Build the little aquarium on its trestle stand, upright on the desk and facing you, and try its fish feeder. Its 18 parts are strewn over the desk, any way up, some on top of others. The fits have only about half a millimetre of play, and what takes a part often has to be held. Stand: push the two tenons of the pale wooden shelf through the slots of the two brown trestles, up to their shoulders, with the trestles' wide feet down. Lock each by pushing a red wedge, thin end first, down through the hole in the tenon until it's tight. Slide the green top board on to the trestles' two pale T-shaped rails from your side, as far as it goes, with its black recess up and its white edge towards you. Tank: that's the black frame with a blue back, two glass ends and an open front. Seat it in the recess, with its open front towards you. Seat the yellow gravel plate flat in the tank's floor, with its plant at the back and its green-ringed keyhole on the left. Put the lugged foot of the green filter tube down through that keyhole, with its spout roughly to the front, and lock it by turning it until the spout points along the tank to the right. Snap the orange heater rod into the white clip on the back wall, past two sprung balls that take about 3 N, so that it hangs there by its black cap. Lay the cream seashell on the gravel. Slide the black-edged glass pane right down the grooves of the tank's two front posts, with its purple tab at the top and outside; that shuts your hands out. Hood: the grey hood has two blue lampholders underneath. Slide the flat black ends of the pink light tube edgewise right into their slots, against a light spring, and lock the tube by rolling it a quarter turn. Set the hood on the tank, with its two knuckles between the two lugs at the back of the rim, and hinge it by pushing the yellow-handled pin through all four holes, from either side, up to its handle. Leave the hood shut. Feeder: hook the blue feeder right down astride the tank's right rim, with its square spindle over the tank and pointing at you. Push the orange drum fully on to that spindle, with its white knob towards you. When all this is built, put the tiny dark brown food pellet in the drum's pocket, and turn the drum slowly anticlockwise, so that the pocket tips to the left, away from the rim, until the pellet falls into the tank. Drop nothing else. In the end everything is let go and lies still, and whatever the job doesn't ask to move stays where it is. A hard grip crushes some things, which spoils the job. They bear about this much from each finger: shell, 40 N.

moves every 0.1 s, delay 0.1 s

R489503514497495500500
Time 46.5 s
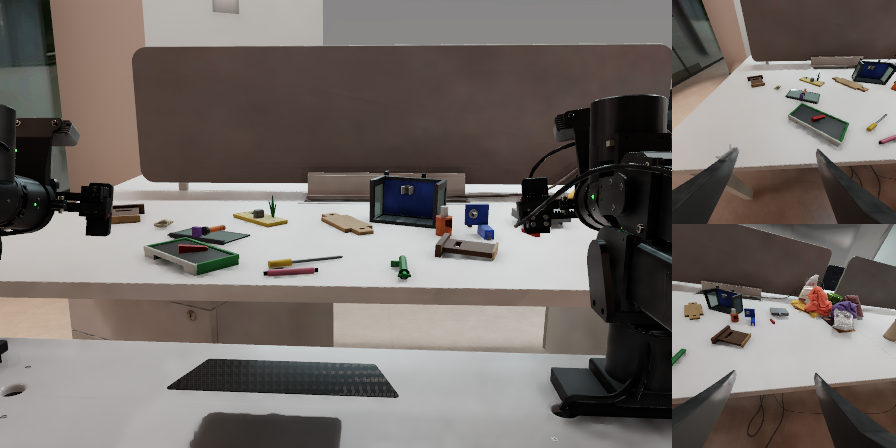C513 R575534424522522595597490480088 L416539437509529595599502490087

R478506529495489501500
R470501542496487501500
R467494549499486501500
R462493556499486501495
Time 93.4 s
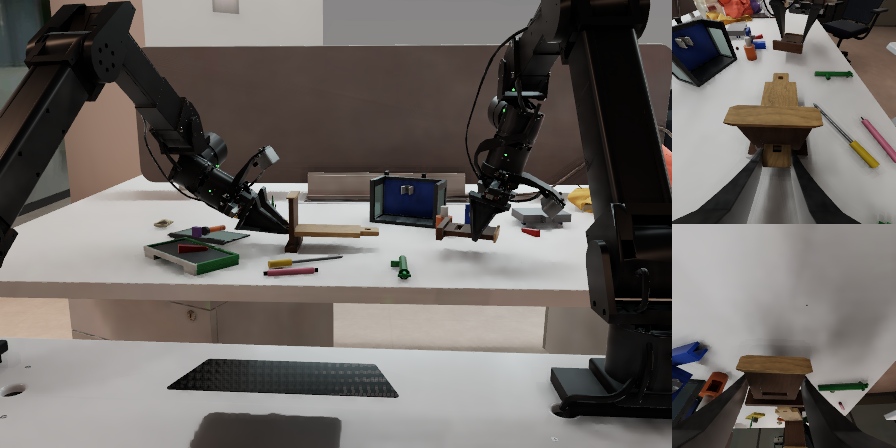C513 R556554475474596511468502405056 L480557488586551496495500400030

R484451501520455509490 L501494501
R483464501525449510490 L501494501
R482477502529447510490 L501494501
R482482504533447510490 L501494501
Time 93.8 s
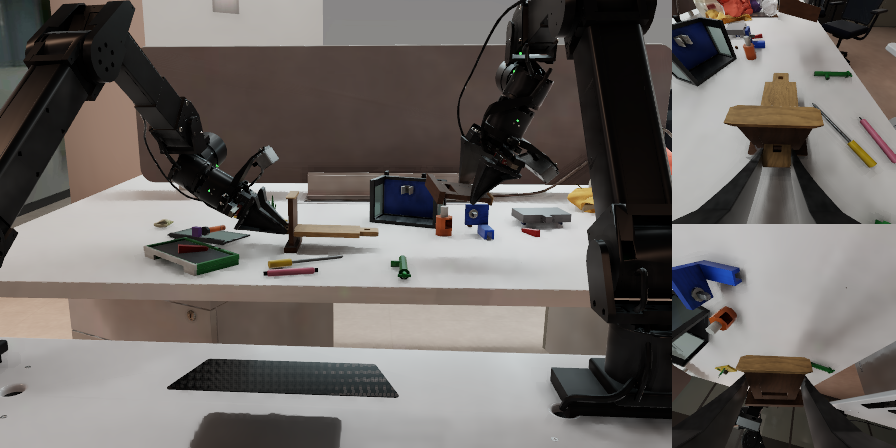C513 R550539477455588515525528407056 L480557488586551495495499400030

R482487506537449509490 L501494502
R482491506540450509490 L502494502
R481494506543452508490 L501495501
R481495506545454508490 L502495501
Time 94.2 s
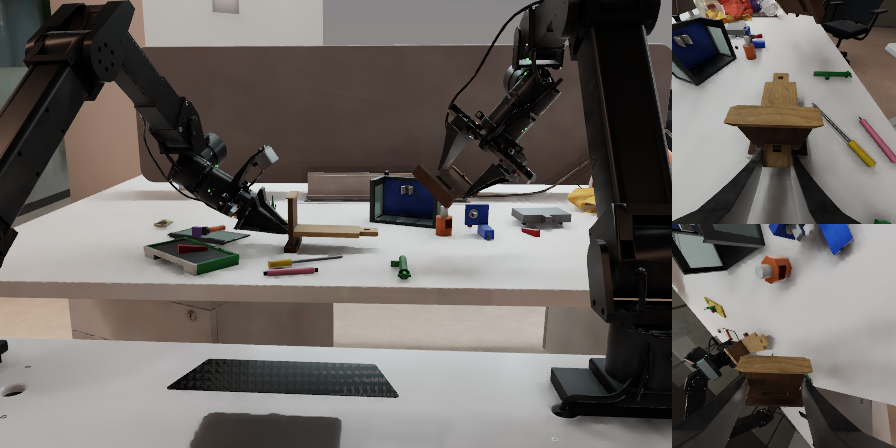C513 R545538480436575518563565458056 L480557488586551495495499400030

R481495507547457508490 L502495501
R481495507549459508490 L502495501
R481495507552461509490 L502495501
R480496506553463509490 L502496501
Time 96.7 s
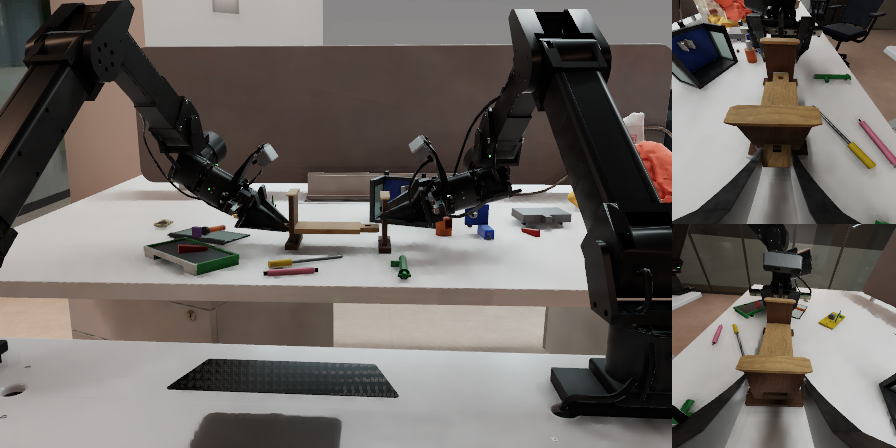C513 R519549485404526505505500600056 L480556488587549495495500400030

R501497500
R501498501
R500498500
hold
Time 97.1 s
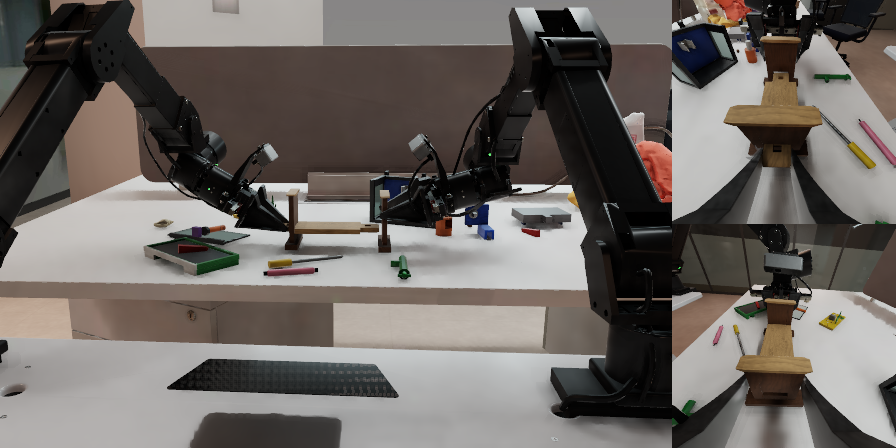C513 R519548485404526505505500600056 L480556488587549495495500400030

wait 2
R498498500
R497497499499500501490
R496498499
R494499500
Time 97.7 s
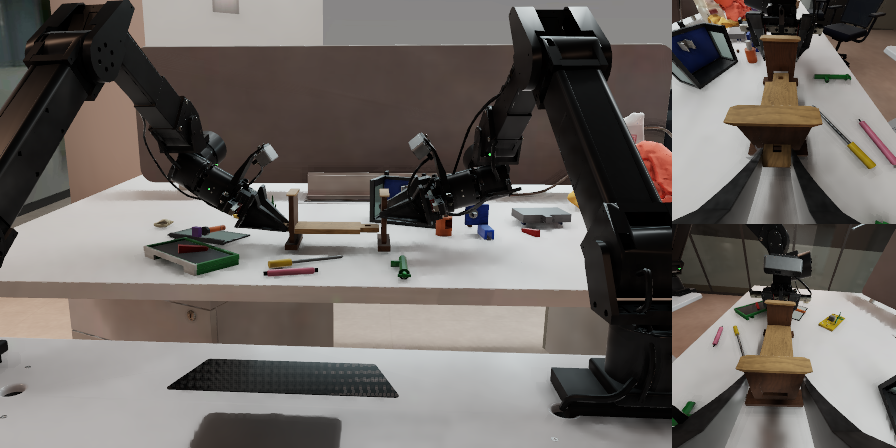C513 R519548485403525505505500600056 L480556488587549495495500400030

R494499500
R494499500
R492500501
R490502502 L500502500
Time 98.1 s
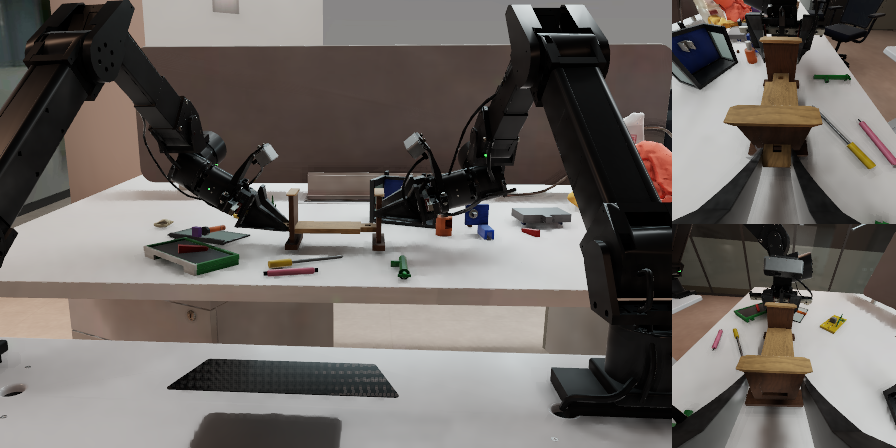C513 R516548485403525505505500600056 L480555488587549495495500400030

R492502501
R494502501 L500502500
R494503501 L500503500
R492503501 L499503500
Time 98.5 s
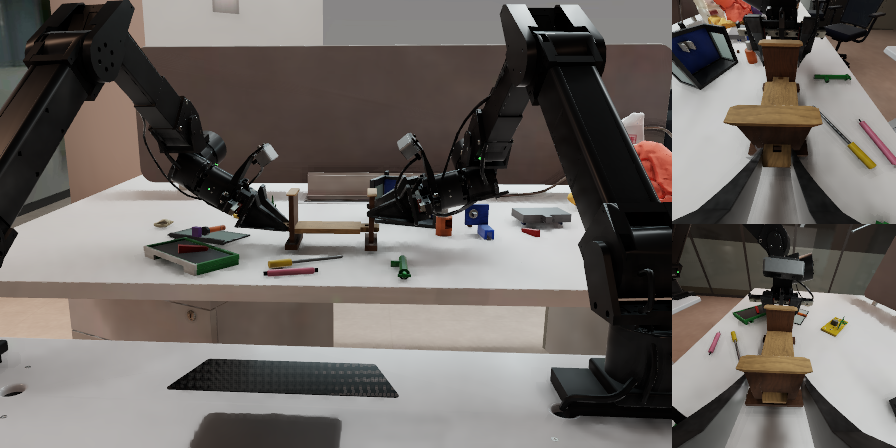C513 R514548485403524505505500600056 L480555488587549496495500400030

R492504501 L499504500
R492504501 L500504500
R492505502 L500504500
R494504501 L500504500
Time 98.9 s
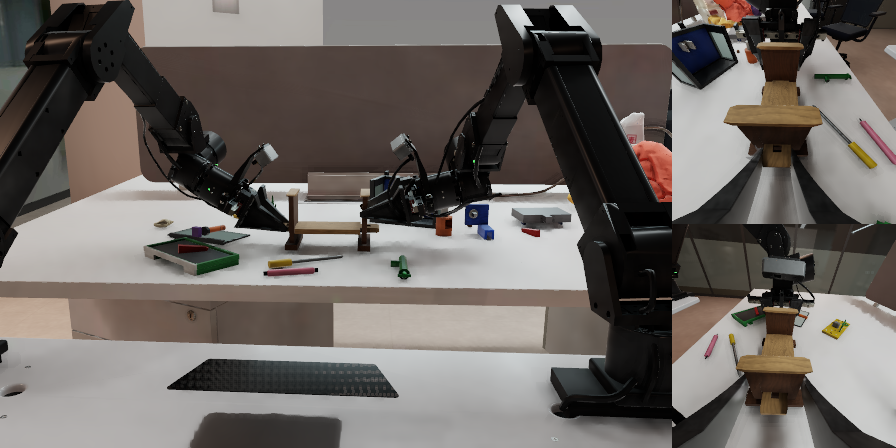C513 R511548485403524505505500600056 L480556488587550496495500400030

R497504501 L500503499
R499503500 L500502499
R499502500
R499502500
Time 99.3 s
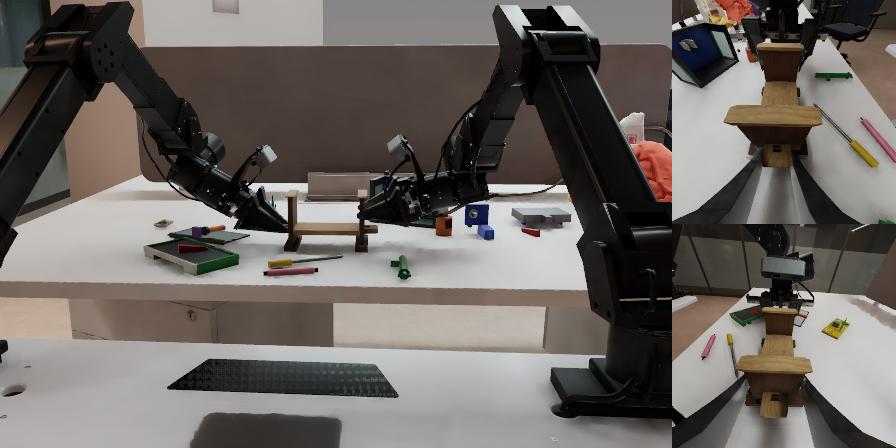C513 R510549486403524505505500600056 L480556488587549496495500400030

R499502500
R499502500
hold
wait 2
R499501500500500500514 L500500500500500500514
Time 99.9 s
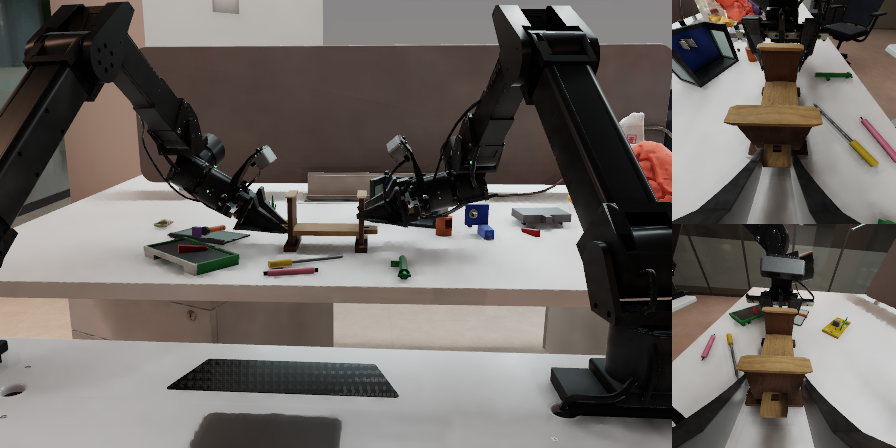C513 R510549486403525505505500600056 L480556488587549496495500400030

R499501500500500500513 L500500500500500500513
R500501500500500500511 L500500500500500500511
R502501501
R502501501
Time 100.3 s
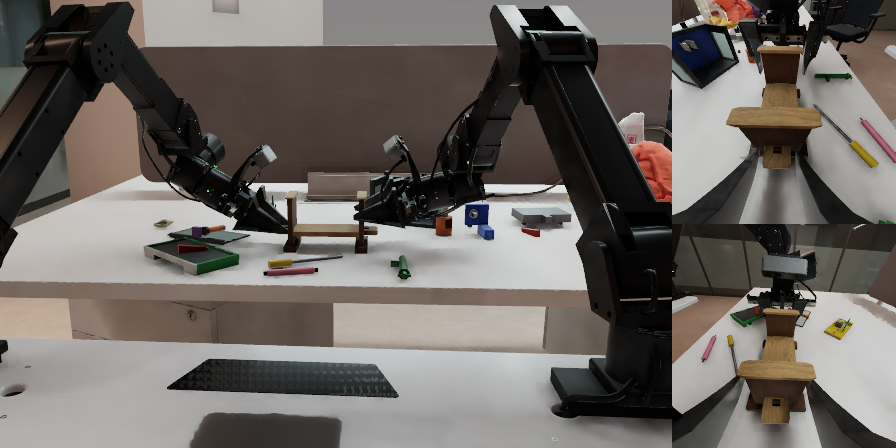C513 R509549485403525504505500600067 L480556488587549496495500400041

hold
hold
R507499500501501500500 L492497500500498501500
R514497500501503499500 L484493501500496501500
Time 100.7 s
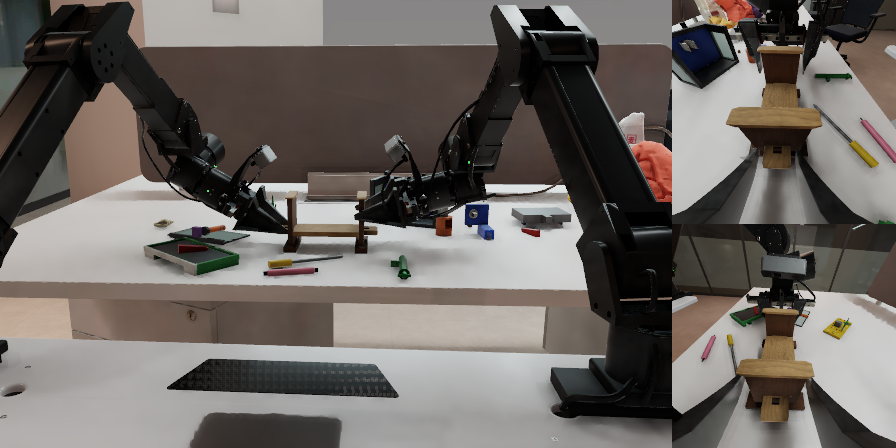C513 R510549485403525505505500600067 L480556488587549496495500400041

R518494499501505499500 L476487501497493502500
R518489498501505499500 L471482503495490502500
R516482491501509497500 L467481497481481505500
R515477484500513496500 L465481492468472506500
